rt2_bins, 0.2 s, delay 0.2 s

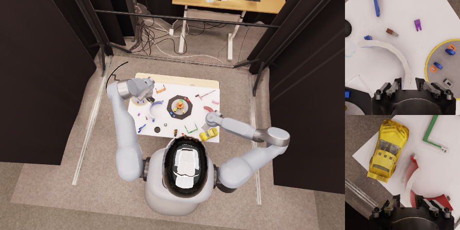R 408 -250 111, 27 -21 -94, 63 78 0, 30. L 523 260 81, 0 0 -100, 58 81 -1, 30. Camera -1 42 1400, 31 2 -95, 10 -99 1

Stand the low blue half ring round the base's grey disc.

0 128 128 128 128 128 128 180 128 128 117 128 129 128 181
